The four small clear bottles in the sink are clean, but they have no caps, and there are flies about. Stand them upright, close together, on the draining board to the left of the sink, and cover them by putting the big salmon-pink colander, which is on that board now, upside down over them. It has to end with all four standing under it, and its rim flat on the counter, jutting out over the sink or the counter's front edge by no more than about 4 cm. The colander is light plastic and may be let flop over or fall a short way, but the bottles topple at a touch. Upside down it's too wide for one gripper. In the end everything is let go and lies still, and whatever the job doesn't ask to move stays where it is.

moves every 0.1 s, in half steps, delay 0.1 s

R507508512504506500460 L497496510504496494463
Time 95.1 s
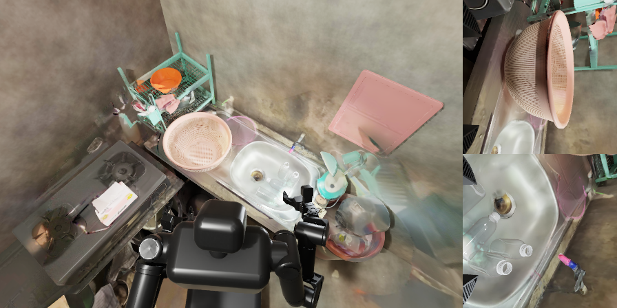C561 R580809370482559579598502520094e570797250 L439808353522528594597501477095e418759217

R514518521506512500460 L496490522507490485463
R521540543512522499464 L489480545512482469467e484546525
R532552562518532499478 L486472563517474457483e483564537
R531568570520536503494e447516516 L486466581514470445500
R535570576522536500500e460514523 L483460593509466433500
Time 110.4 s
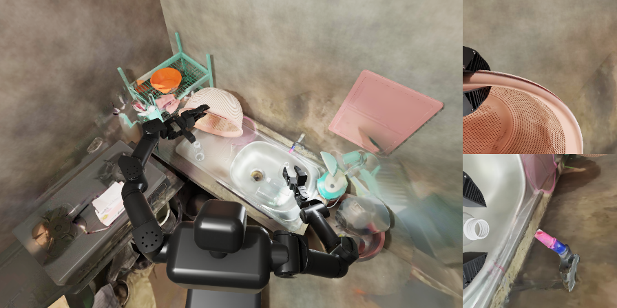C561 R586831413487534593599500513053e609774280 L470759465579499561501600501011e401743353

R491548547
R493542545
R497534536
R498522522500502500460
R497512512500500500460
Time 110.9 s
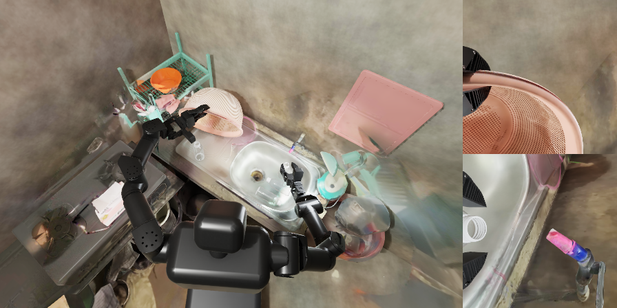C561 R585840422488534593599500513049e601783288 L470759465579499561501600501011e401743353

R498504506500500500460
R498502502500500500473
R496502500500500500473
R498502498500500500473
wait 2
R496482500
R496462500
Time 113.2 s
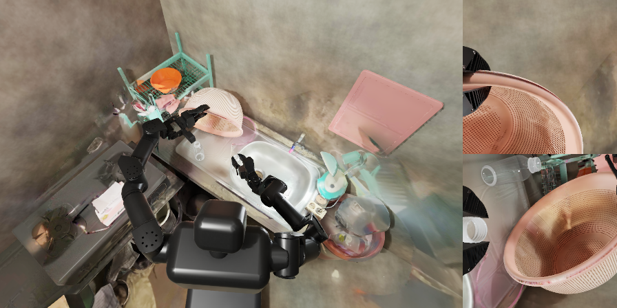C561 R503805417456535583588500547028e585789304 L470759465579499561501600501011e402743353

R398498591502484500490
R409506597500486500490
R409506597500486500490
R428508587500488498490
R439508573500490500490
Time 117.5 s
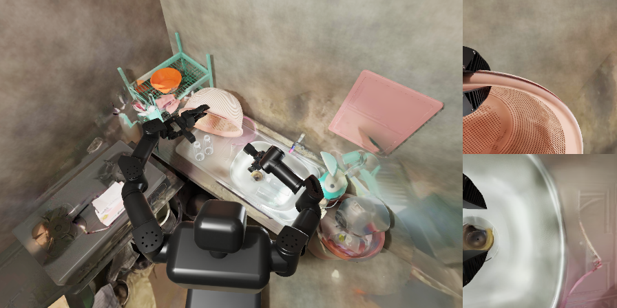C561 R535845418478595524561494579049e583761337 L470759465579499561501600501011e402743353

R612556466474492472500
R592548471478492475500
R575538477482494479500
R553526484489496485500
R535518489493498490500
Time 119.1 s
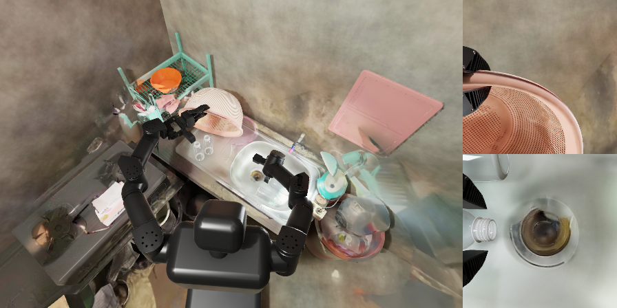C561 R560870409499600500552500585049e572763341 L470759465579499561501600501011e402743353

R506534498500502498460
R504520496500502498460
R504508500500500500460
R502504500500500500472
R502504498500500500472
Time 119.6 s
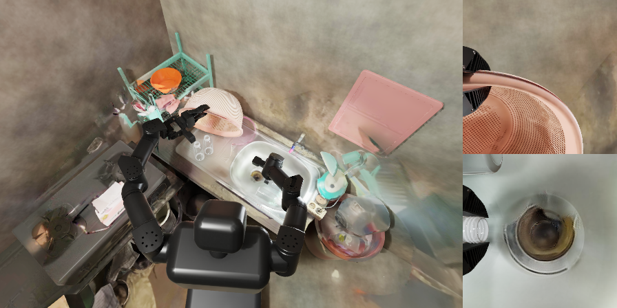C561 R560876409500600500553500585028e567767341 L470759465579499561501600501011e402743353

R502504498500500500472
R502502498
R502502498
R502502498
R502502498
R502484498
R502464498
R488422505508502505490
R472392506513502511490
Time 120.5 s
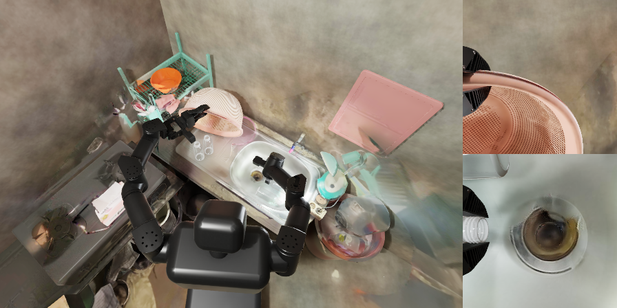C561 R561872408500600500553500585028e573764340 L470759465579499561501600501011e402743353

R448374504524504522490
R428370503532506532490
R427370495532506534490
R427372495532506534490e565516431
R429372495532506534490e549526432
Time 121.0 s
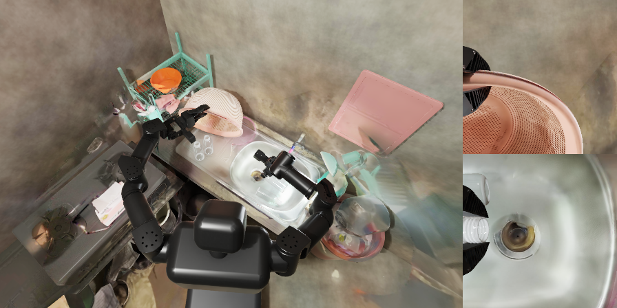C561 R548841408479595524560493580028e596758328 L470759465579499561501600501011e402743353

R431372493532508534490
R422380498534510534490
R412390502537510535490
R392416506535506540490
R383438512535504540490
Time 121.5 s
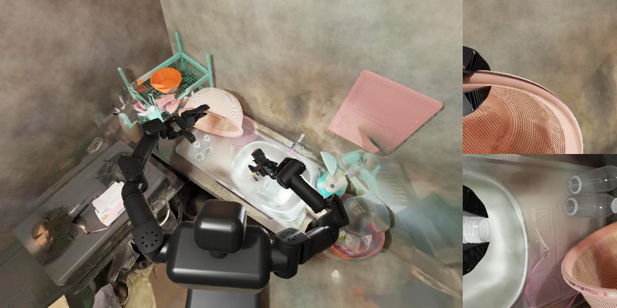C561 R527812408456572554569489571028e602767314 L470759465579499561501600501011e402743353

R369470515531504538490e446586474
R367490520529504538490e426594479
R365504518527502538490
R369514519525502534490
R369516519522502532490
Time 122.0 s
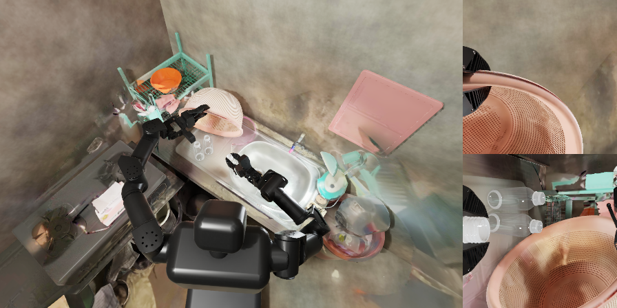C561 R493804415440533572575492566028e587786309 L470759465579499561501600501011e402743353

R375516521522502532490
R397516517518502527490e391544496
R417518514514502521490e404530499
R445510512511502515490
R463510509507502508490
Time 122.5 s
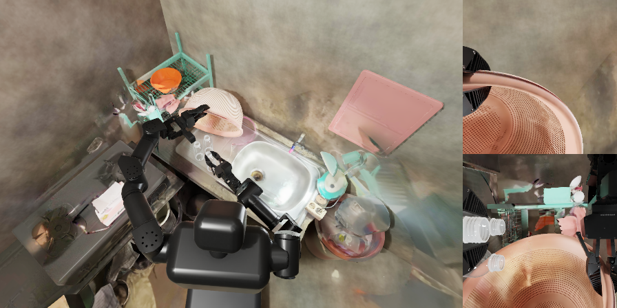C561 R466805420437503577577499564028e563797308 L470759465579499561501600501011e402743353

R484506505
R494500502e501496510
R502496504e507494510
hold
hold
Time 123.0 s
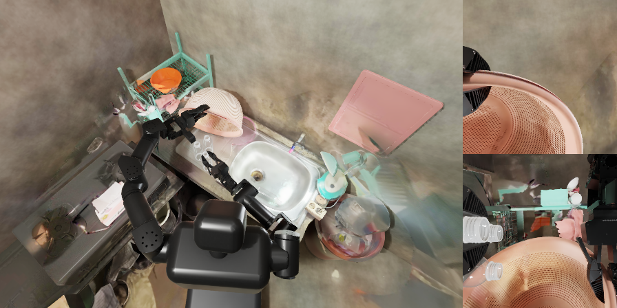C561 R463806420437500578578500563028e558797310 L470759465579499561501600501011e402743353

hold
R497500510
R491504517
R488510523
R486516527e480486531
R490520523e488484531
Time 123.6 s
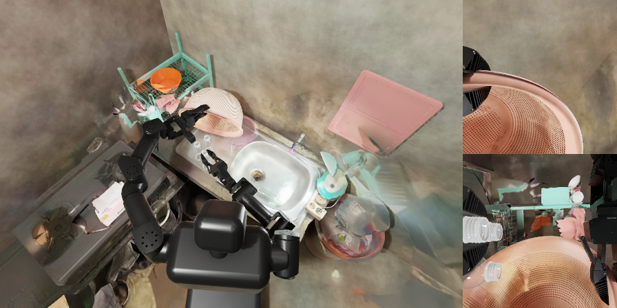C561 R461808424437500578578500563028e556797312 L470759465579499561501600501011e402743353

R493520513
R494516504500500500514
R496510500500498500513
R498504500500498500512e505494510
R500502500500500500505e507494510
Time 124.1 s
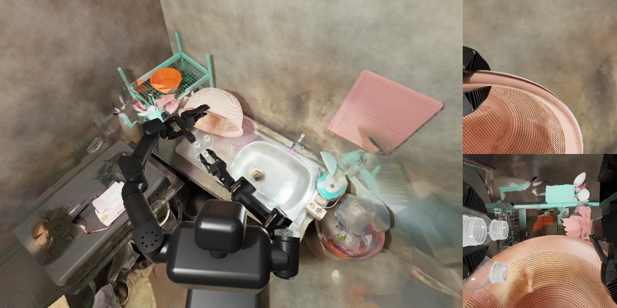C561 R460811426437500578578500563038e553795316 L470759465579499561501600501011e402743353

hold
hold
hold
hold
R511496487
R522492472
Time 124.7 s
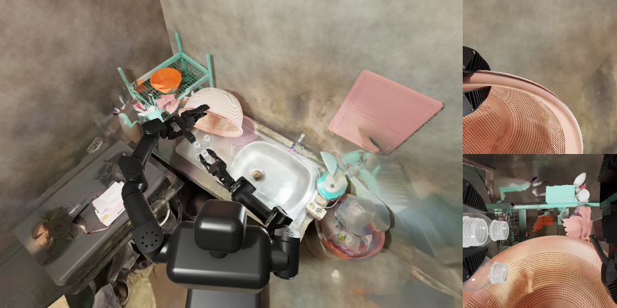C561 R460811426437500578578500563040e556794316 L470759465579499561501600501011e402743353

R549498450494498494506
R572506435487496489506
R594520439478492479500
R602534447472490472500
R611536454470490468500
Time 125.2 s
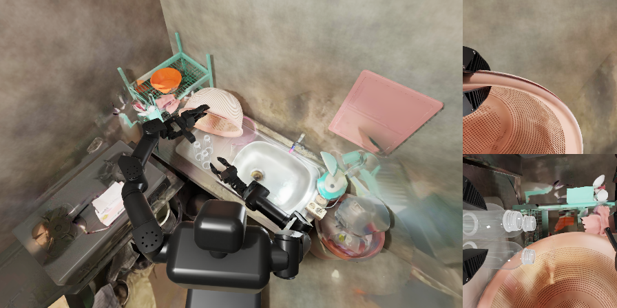C561 R478817413436519574575499566046e578791309 L470759465579499561501600501011e402743353

R609536452470488468500
R611534454472488468500
R611538456470490468500e561450488
R609540458470490468500e545456491
R611540458470490468500
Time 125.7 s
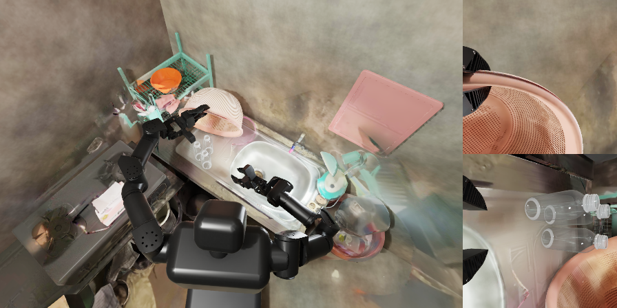C561 R508830400441559555568499573046e600777306 L470759465579499561501600501011e402743353

R613542458470490468500
R613542456468490468500
R613548452466488468500
R615548458468488468500
R615548458466488468500e505476518
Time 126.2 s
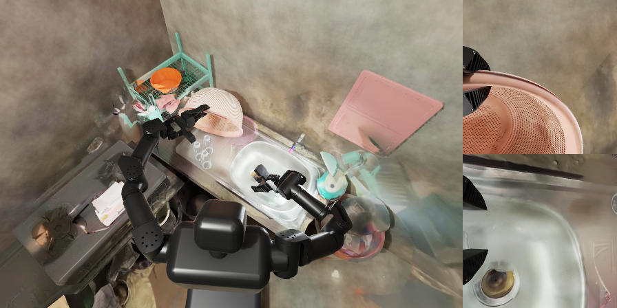C561 R538842387458587527560504580046e607765308 L470759465579499561501600501011e402743353

R615548454466488468500e499480520
R607546456468490470500
R603546457468490472500
R588538466474492476500
R570532471478492479500
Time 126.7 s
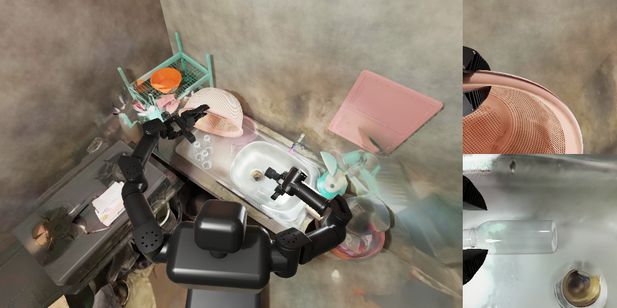C561 R566854376482598496554513583046e608759313 L470759465579499561501600501011e402743353

R547522479485494487500
R531516486489496493500
R514508495496498496500
hold
hold
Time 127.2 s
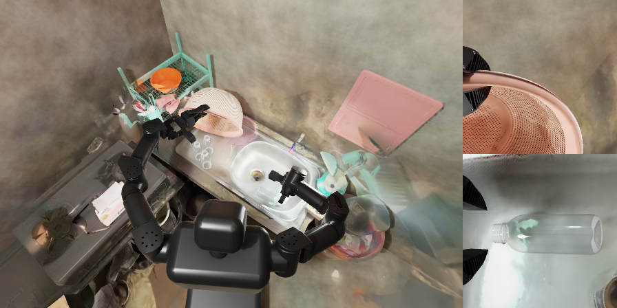C561 R576859372491598485552517584046e606758316 L470759465579499561501600501011e402743353

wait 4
R498514498
R498530498
R498556494
R500572494
R499566492
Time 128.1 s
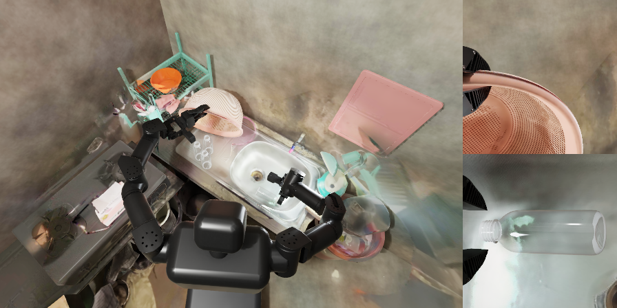C561 R575867372491599486551517584046e604761317 L470759465579499561501600501011e402743353

R501554492
R504534496498502500460
R504520494498502500460
R502508498500500500463
R500504498500500500472
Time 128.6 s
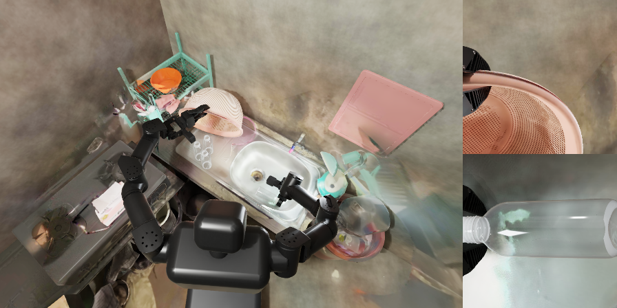C561 R575876371491598485552517584029e601766318 L470759465579499561501600501011e402743353

R500504498500500500472
R500504498500500500472
R500504498
R498504498
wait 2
R498484498
R498466498
R489432511508490501490
R477410522516482501490
R456406535530462502490
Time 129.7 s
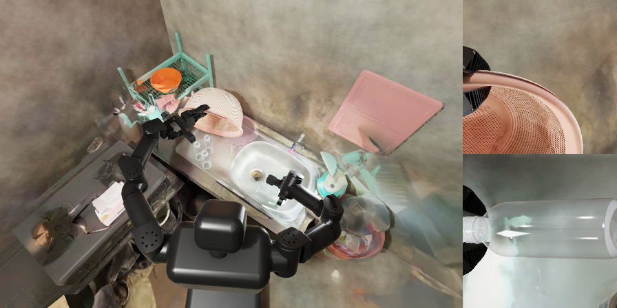C561 R574867372492599489548514586028e604762316 L470759465579499561501600501011e402743353

R441410544542448503490
R433414543544442505490
R433414543544442505490
R433414543544442503490
R433414545544442503490e520482471
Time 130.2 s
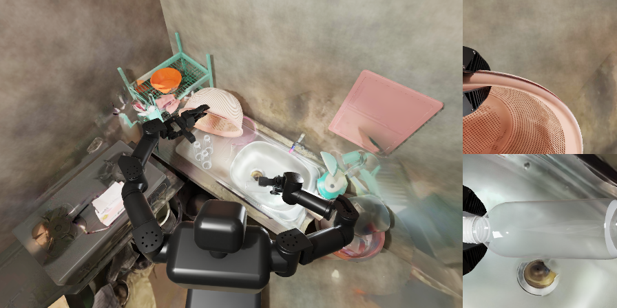C561 R558844385486596523503477597028e613752309 L470759465579499561501600501011e402743353

R435414545544444503490e516486473
R439416544544446505490
R437416547544444505490
R441416550546446503490
R440424554546446501490
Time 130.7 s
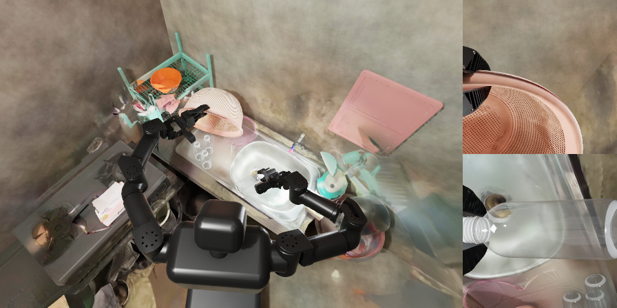C561 R540821397463580548458440567028e616747305 L470759465579499561501600501011e402743353

R436434555546446501490
R432448557550456492490
R434462557555468484490
R421476548559474478490
R423488546560480474490e463548537
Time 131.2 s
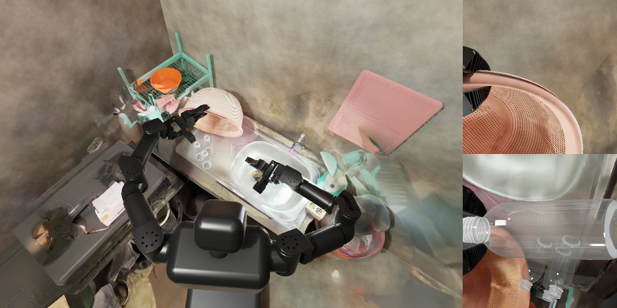C561 R522806412446557562433426510028e611749314 L470759465579499561501600501011e402743353

R413498540560482474490e453558537
R413504544560484476490
R413510546562482473490
R415516546562482471490
R421518546558484474490
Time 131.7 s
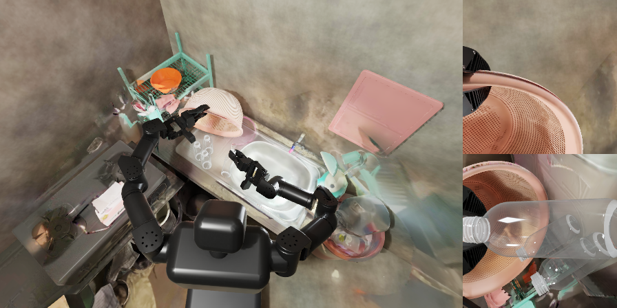C561 R499804424444526579420456459028e597761325 L470759465579499561501600501011e402743353

R427518545554486474490
R443518538545490479490
R454514533537492483490
R472512524525494486490
R483510517515496491490
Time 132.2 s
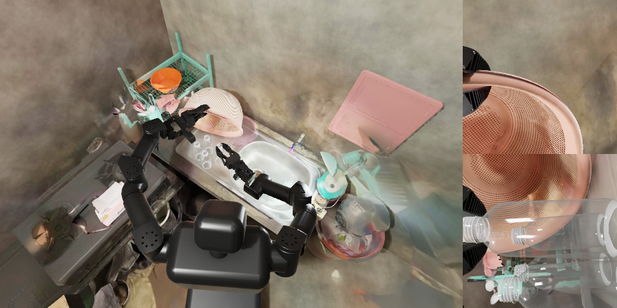C561 R481805433437502578422494438028e578770334 L470759465579499561501600501011e402743353

R495506510508500495490
R500506504
R504506500
R504504500
R502504500
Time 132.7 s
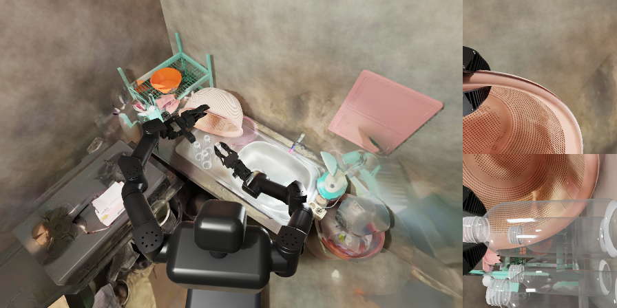C561 R479806435437500577423500437028e574771335 L470759465579499561501600501011e402743353

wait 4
R492502505
R484504507
R475510510
R471516512
R479518510
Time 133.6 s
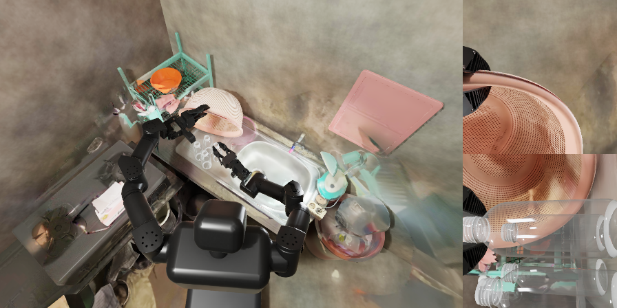C561 R476808436437500577423500437028e570773336 L470759465579499561501600501011e402743353

R488518507
R496512506500500500514
R498506502500500500514
R500502500500500500512
R498500500500500502506
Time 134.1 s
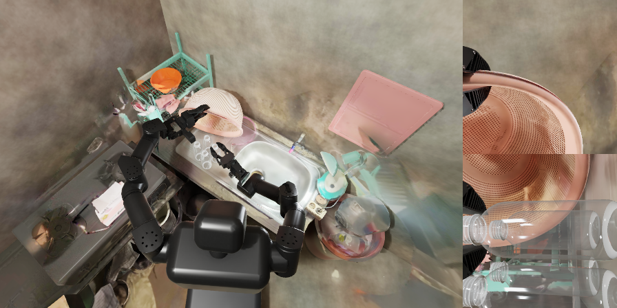C561 R474811438437500578422501437037e565775336 L470759465579499561501600501011e402743353

hold
hold
hold
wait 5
R509496487
R520494476
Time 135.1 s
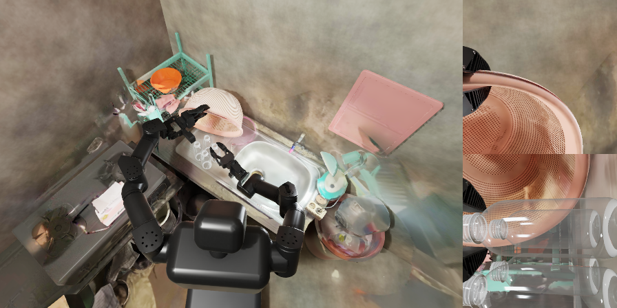C561 R474811437437499578422500437041e566775335 L470759465579499561501600501011e402743353

R541490451
R553484428
R562482409
R563482399
R567484397
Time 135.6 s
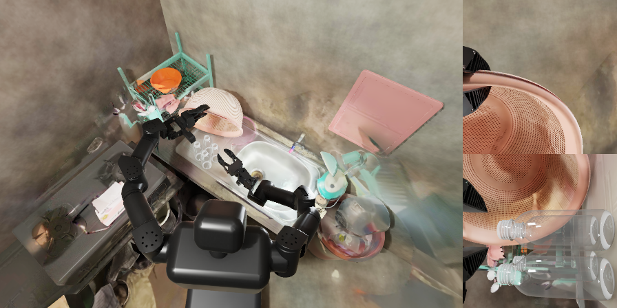C561 R487807422437499578422500437041e585770329 L470759465579499561501600501011e402743353

R567482399
R565484401
R563486403
R554490418
R545492433e544480439
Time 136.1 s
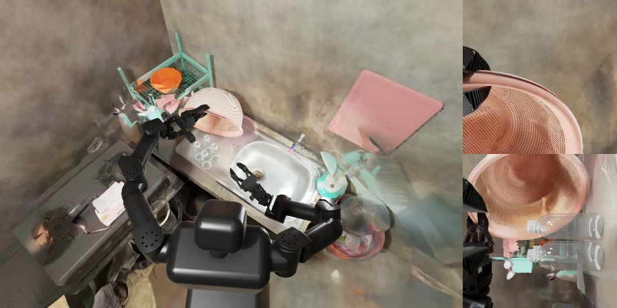C561 R504802398437499578422500437041e605763314 L470759465579499561501600501011e402743353

R531494454e531488454
R522496468
R509494483
R504500494
hold
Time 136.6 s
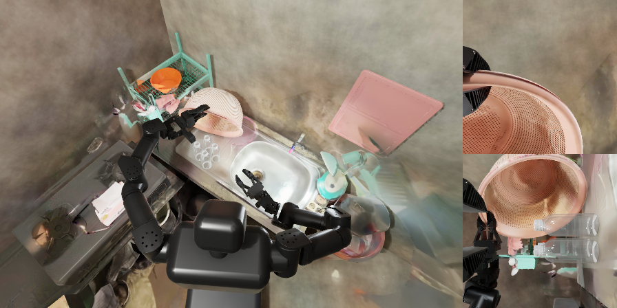C561 R510801389437499578422500437041e611760305 L470759465579499561501600501011e401743352

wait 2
L497504490504500500490
L494508478
L487516455508500497490
L483522437512500495490
L480532423508502495490
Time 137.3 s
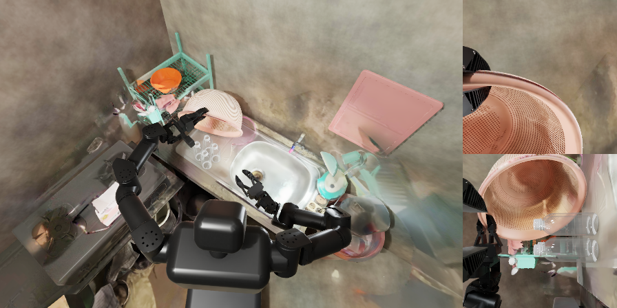C561 R510801389437499577423500437041e611760305 L468761459579494561502600507011e393744347

L480540415506502498490
L478548415502500500508
L480554417
L480558419494496500514e449518433
L480562419490492501506e451516429
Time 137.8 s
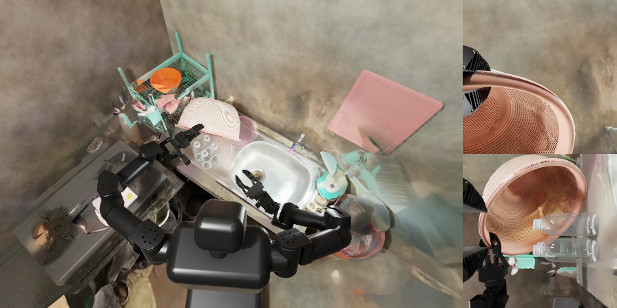C561 R510801389437499578422500437041e611760305 L462770439578490562503599512014e377746333

L478566423486486503507
L477568427484480503500
L477576429486476503505
L477580431486474501500
L473584438488476501505
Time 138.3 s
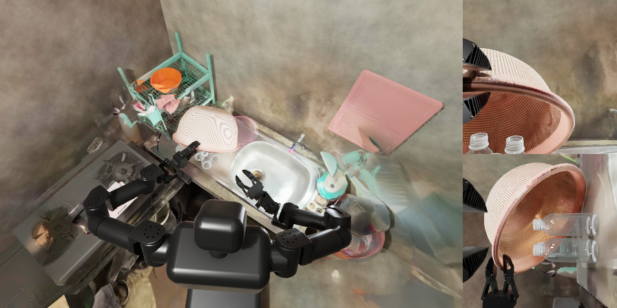C561 R510801389437499578422500437041e611760305 L457785421567496574501600505026e368748317

L470584444490476501500
L463586453492478503500
L461586457492482501500
L460582467492486501504
L460582473492488503500
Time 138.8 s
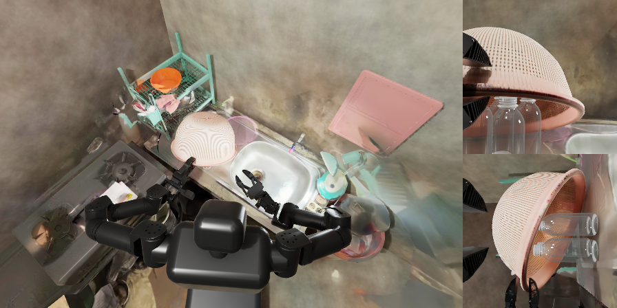C561 R510801389437499578422500437041e611760305 L449804409553500585500600500035e366752311

L463570483494490502500e503526486
L471558486496494502500e503524488
L477540492
L484528495
L492514499
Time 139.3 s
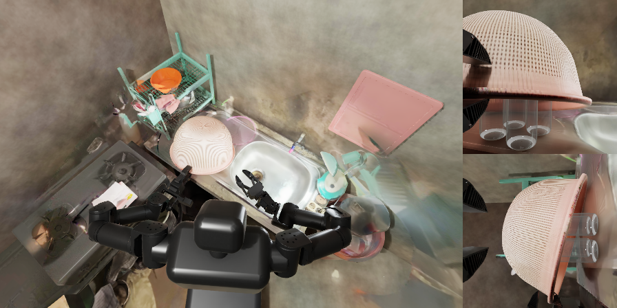C561 R510801389437499578422500437041e611760305 L443818404548503588499600497040e367757309

L494508500496498500506
L496504502
L496502502
L494502502
L494502502
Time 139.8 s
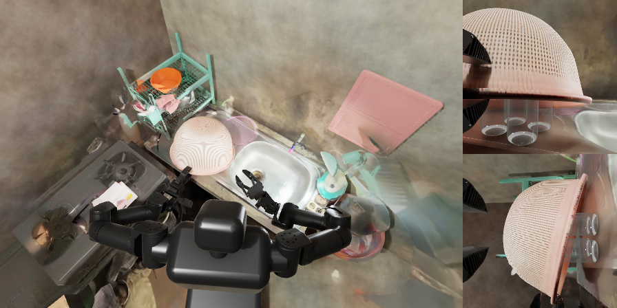C561 R510801389437499578422500437041e611760305 L443819404548504588498600496040e367757309

L496500502
hold
hold
hold
L498510498500500500507
L496520496
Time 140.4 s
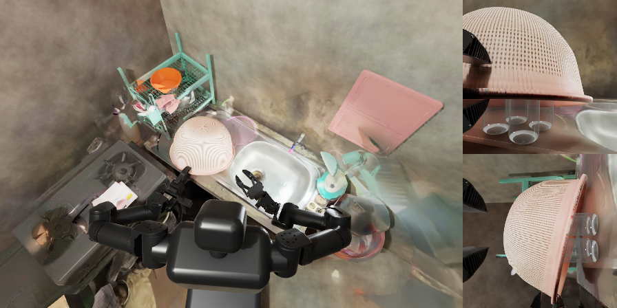C561 R510801389437499578422500437041e611760305 L442820404547505588498600495040e367757309

L493538490
L495552484496500502500
L499558482
L503556482
L505554484496502500500
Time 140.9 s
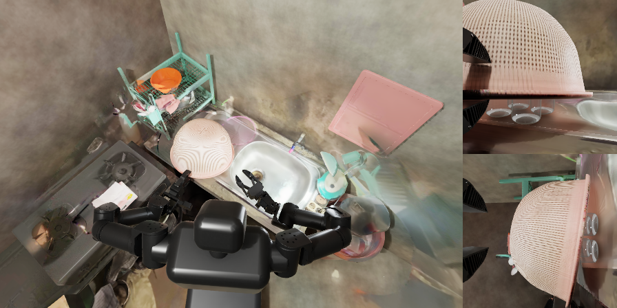C561 R510801389437499578422500437041e611760305 L441829402547506588498600495042e369761310

L505554486
L501544490498500502500
L503538492
L502530494498500500500
L500528494
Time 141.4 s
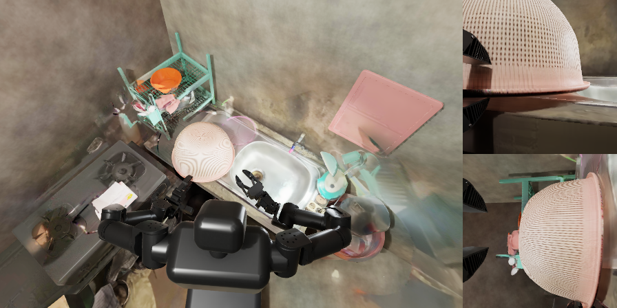C561 R510801389437499578422500437041e611760305 L441841399547509588497600491039e373767312

L500522496
L502518496
L502508498e503510492
Le499506490
L500498500500500500514
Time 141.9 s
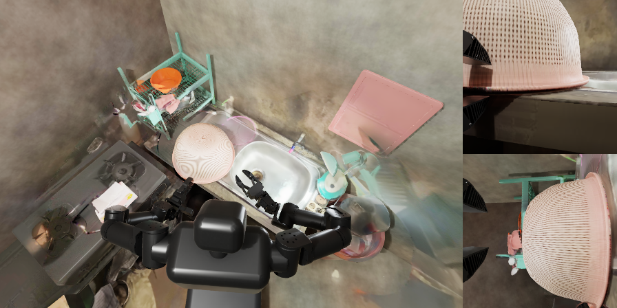C561 R510801389437499578422500437041e611760305 L441846399547510588497599490038e375770312

hold
L502496500502502500496
L502496500502502500490
L500496500502500500491
hold
